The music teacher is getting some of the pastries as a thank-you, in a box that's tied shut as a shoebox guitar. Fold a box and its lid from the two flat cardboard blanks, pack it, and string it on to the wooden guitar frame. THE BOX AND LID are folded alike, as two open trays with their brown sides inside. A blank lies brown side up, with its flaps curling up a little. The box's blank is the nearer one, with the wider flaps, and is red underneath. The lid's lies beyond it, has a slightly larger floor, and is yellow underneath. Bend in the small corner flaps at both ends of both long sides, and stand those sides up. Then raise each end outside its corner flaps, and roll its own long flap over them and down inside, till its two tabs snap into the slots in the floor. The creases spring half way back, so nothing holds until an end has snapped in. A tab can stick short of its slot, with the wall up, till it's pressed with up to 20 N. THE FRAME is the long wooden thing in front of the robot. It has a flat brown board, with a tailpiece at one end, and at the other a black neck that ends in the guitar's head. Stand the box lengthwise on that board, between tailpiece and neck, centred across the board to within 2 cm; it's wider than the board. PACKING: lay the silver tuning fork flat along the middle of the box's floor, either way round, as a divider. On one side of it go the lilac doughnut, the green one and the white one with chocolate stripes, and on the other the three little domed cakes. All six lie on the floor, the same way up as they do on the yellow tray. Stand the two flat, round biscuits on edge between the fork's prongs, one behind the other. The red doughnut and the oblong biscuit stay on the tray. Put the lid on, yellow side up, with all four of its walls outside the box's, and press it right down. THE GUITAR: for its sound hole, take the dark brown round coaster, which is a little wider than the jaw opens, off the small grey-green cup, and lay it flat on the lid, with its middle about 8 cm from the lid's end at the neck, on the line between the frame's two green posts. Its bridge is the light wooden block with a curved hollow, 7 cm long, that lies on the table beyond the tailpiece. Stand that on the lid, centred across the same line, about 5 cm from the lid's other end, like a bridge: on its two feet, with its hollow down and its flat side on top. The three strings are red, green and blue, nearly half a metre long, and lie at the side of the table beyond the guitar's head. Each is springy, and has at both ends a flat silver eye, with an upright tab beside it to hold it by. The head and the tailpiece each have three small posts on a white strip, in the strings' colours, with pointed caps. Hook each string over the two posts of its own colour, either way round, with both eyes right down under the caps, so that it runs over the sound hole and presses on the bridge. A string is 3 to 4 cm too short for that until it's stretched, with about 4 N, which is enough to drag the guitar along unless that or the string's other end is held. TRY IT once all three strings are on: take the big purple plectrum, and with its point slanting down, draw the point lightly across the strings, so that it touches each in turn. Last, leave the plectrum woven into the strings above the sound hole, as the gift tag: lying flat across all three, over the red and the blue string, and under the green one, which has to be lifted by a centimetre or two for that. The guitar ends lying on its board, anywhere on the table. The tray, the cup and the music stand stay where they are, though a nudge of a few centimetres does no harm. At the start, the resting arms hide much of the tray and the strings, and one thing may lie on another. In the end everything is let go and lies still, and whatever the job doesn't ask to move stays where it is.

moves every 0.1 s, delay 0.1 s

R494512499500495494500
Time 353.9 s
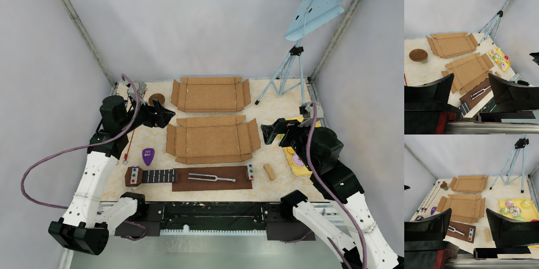C560 R555656349471520594594527523090 L461658365560528575579461452089

R488523498500490488500 L500499500
R483533497500485482493
R479532495502481480493
R479528495504480480492
R479525496505480480500
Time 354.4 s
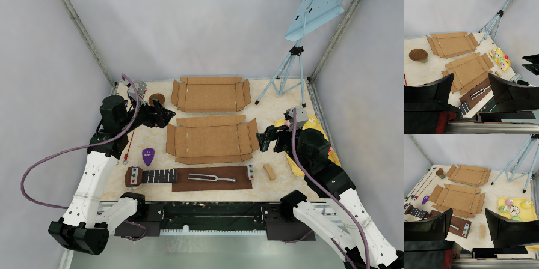C560 R551668348464530588593513534083 L461658365560528575579461452089

R479524497505480481494
R478524497506479481495
R478527498505479480493
R477529498505479480500
R477528499505479480494 L501513495495499506488
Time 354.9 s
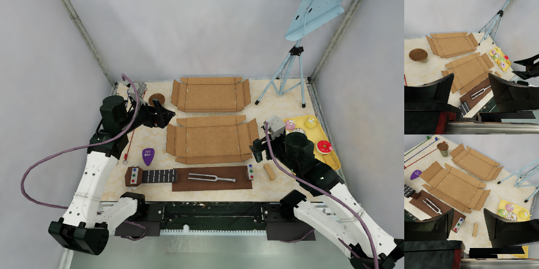C560 R545681345453541578583491555075 L461658365560528575579461452089

R477528499505480481500 L503527490490498511488
R477527499505480481494 L504540485485498516479
R477527499505480481500 L503545483483497519486
R478527500505480481494 L499546484482496521478
R479527500505480482500 L497544484482495522486
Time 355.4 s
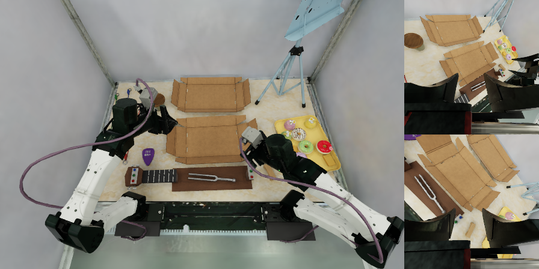C560 R537696343447555565562472573067 L464670360555547569583464458064

R479528499505480482493 L495542484483495522478
R478527499506480483495 L495542484484495522486
R477527499506479483493 L495541483484495521478
R478527500506480483500 L496541483483494521486
R480524501506482484494 L496538484484494519478
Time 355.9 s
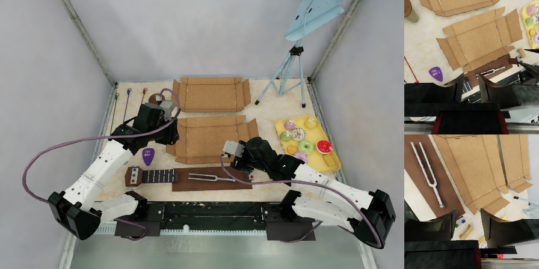C560 R530711341449569551533461586058 L466689353538575555592479466032

R482521502506484486500 L496532486486494517486
R485517503506486488500 L495524489489494514490
R490508504506491493500 L495512493494495509500
R491505504505492494500 L496508495495496507487
R491503503505493495500 L498506496496497506487
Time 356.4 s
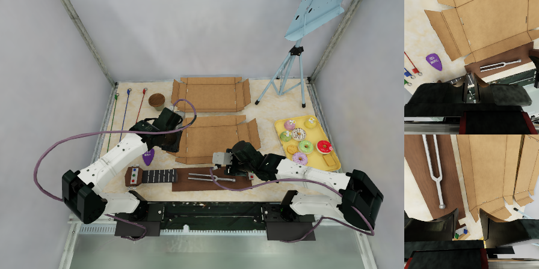C560 R525720340453577543510457590054 L466702348520589541595491471010

R491505502504493495500 L499507495495497506494
R491504502504494495500 L500508495495498506500
R491501503504495497500 L499506495496498505500
R491500504504495497500 L499504496497498504500
R491499504504495497500 L499503497497498504500
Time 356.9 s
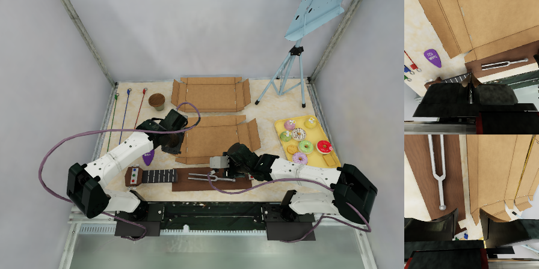C560 R524724340456580540501456590054 L466706346514593535596495473000

R491499504504495497500 L499504497497498505500
R491496504504496499500 L499502497498498504500
R491493505504498500500 L498499498499499503500
R491491505504499501500 L498496499
R492491505504499501500 L498496500
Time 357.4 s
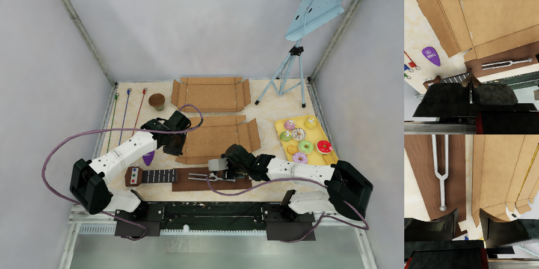C560 R523727339458582538496456590054 L466708345511594532597498474000

R492490505504499502500 L498496500
R492489506504499502500 L498496500
R492490506504499502500 L498496500
R492490505504499502500 L498496500
R492490505504499502500 L498496500
R492490505504499502500 L498496500
R493490505504499502500 L499497500
R493490505504499502500
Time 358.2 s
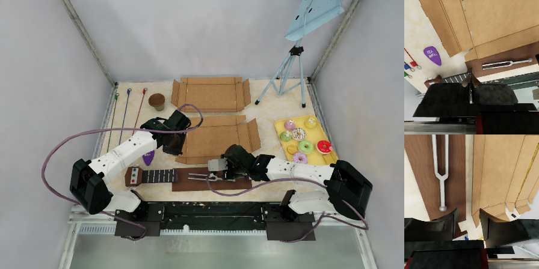C560 R523727339458582538496456590054 L466707346510594533597499475000

R493490505504499502500
R493490505504499502500
R493490505504499502500
R493491504503499501500
R494492504
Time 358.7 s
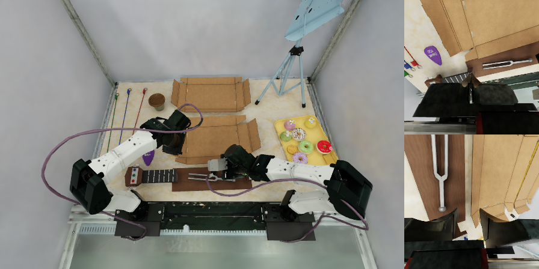C560 R523727340458582539495455589054 L466707345509594533597499475000

R495493503
R497495503
R497496502
R497496502
R497496502
R497496502
R497496502
R498496502
R499498501
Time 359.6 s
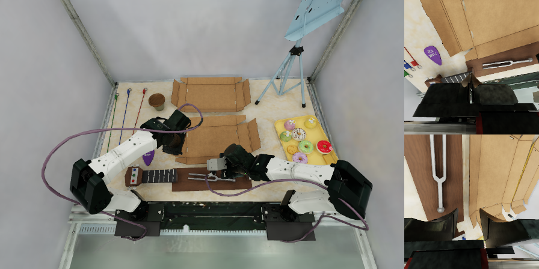C560 R521725340457581540495453588054 L466707345509594533597499475000

hold
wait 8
R501509504
R501516508
R501517510
R501518510
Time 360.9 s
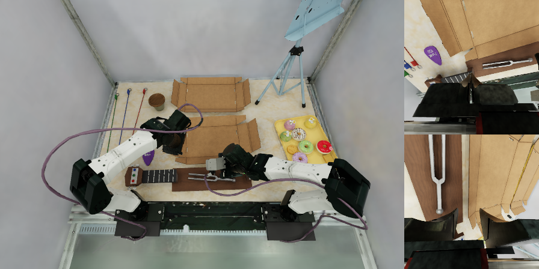C560 R521726342457581540494453588054 L466707345509594533597499475000

R502517508
R502518505
R504517501
R504516500
R504515500
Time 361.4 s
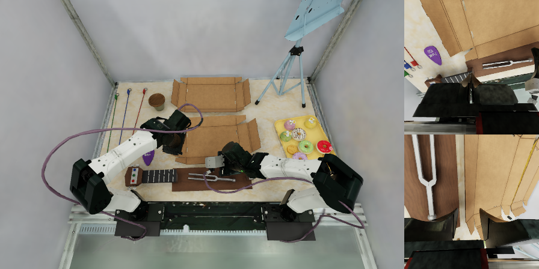C560 R520729345457580542495452587054 L466707345509594533597499475000

R504517501
R505519500
R505518500
R505514498
R505511497
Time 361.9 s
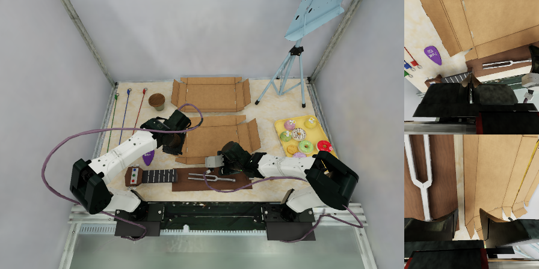C560 R520732347457580542495451587054 L466707345509594533597499475000

R505509496
R506510495
R507510495
R507510495
R507510495
R507510495
R507510495
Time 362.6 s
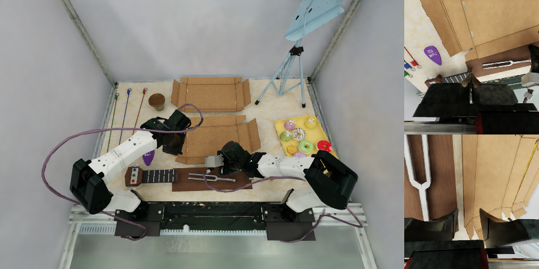C560 R519732347457580542495451587054 L466707345509594533597499475000

R506509495
R502505497
hold
hold
hold
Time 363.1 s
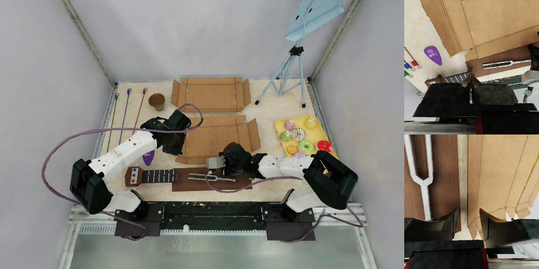C560 R521735346457581540495453588054 L466707345509594533597499475000

hold
hold
hold
R500502501500501500484
R500504503500501500484
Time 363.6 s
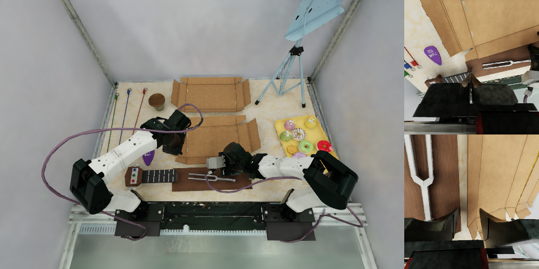C560 R521735346456580540495453588052 L466707345509594533597499475000

R500506504500501500477
R501506505500501500487
R500504507500500500479
R499501509501500501486
R498495510501500501485
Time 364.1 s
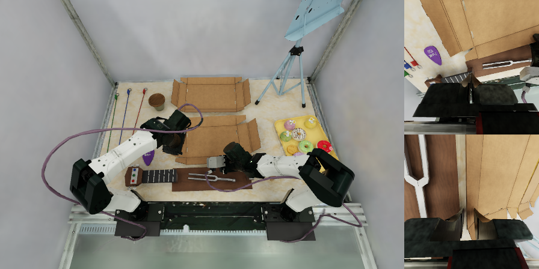C560 R521737348457581541496453588021 L466707345509594533597499475000

R499492509500500500491
R499489508499500500484
R500487508498500499486
R501491503497500499489
R503500495495499497496
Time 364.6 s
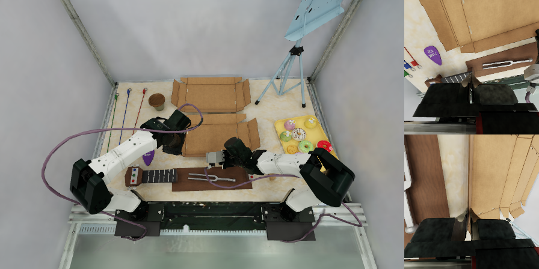C560 R520732354455577545497448586004 L466707345509594533597499475000

R504503491494499497500
R505503492495499497500
R505503492495500497500
R504503492495499496498
R504503491495499497498
R505503492495499497498
R505503492495500497498
R504503492495499497498
R504503491495499497498
R504503492495499497498
R504503492495499497498
R504503492495499497498
R504503492495499497498
R505502489488499497498
R505501487481500498498
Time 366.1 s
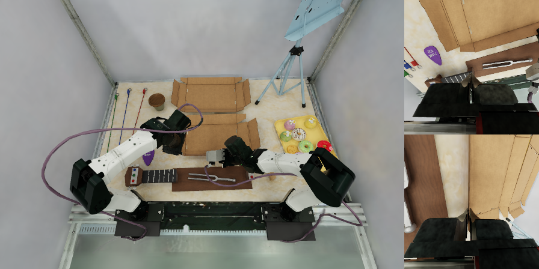C560 R520732354455577544497449586003 L466707345509594533597499475000

R506501484475500498498
R505501484473501499498
R505502482472501499498
R505503480471501500498
R504501479471501500498
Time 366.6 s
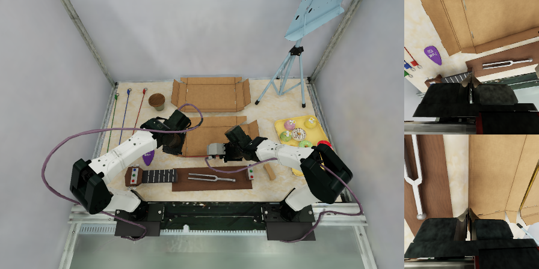C560 R521731352455586524497471596003 L466707345509594533597499475000

R503500479471501501498
R502499482478501501498
R501500483484501501498
R500500485490500500498
R499500489493501500498
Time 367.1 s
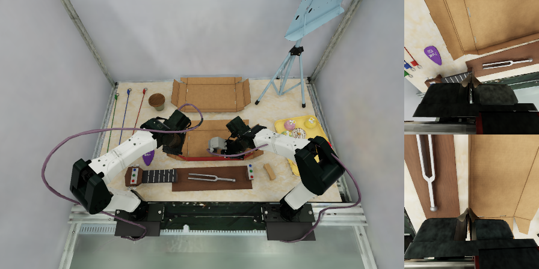C560 R522731349455589505498494600003 L466707345509594533597499475000

R499500492494501500498
R499500493495501500498
R499500494495501500498
R499500494495501500498
R499500494495501500498
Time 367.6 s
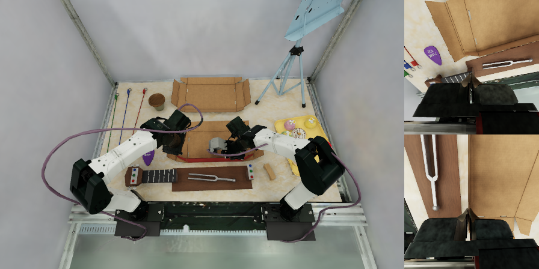C560 R523731348455589503498495600003 L466707345509594533597499475000

R499500495496501500498
R499500495496501500498
R499500496496501500498
R499500495496501500498
R499500496496501500498
R499500495496501500498
R499500495496501500498
R499500495496501500498
R499500496496501500498
R499500496496501500498
R499500496497501500498
R499500497497501500498
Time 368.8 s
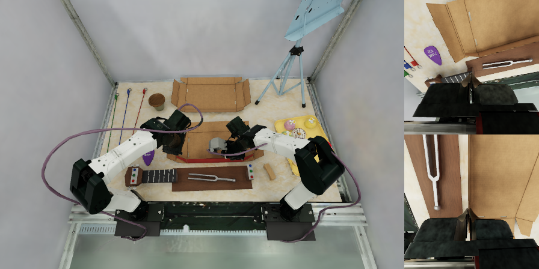C560 R522731348455589502498497600003 L466707345509594533597499475000

R499500497497501500498
R499500497497501500498
R499500497497501500498
R499500497497501500498
R499500498
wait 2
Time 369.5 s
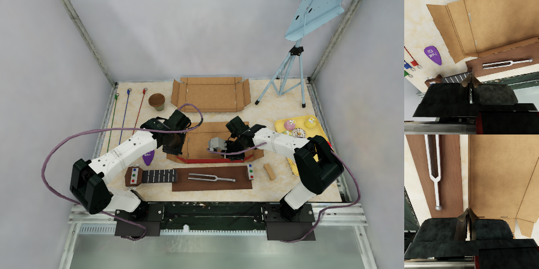C560 R522731347455589500498499600003 L466707345509594533597499475000

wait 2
L500515498
L501530496
L501538495
L501540495
L503536500
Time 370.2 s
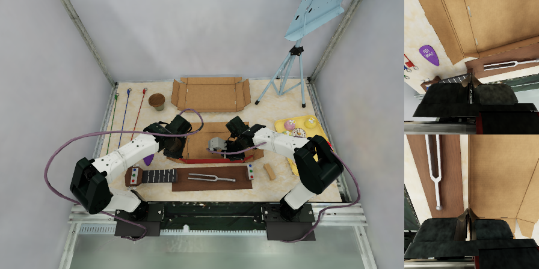C560 R522731347455589500498500600003 L465714343508595531597500474000

L504534503502498498500
L503533503502498498500
L503531503
L502530503
L501522510
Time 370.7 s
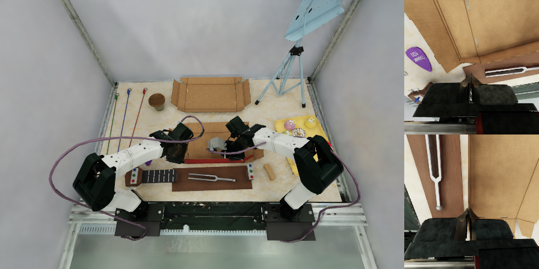C560 R522731347455589500498500600003 L466726343509595531597500475000

L500514517
L502507523
L503502527
L510498528
L515496527503501498500
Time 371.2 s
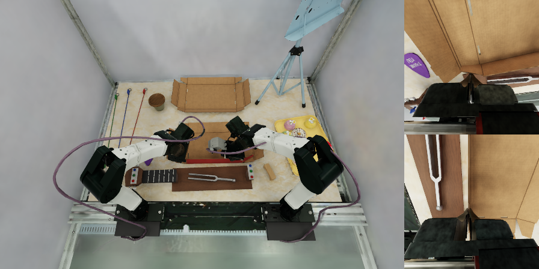C560 R522731347455589500499500600003 L466731347507595531597501476000

L509483516502502497500
L500470505502501497500
R500500501 L492458496
L490461508
L490468523501499499500
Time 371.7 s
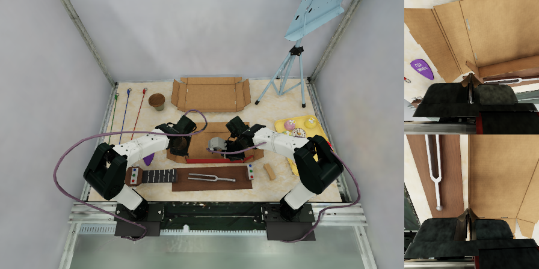C560 R522731347455589500499500600003 L468724353508594533597500476000

L491480534
R500500499501500500514 L492491537498499501500
R500499497501500500508 L494497537497500501500
R500499495501500500506 L495496539498500500500
R500499494501500500505 L497494541499500500500
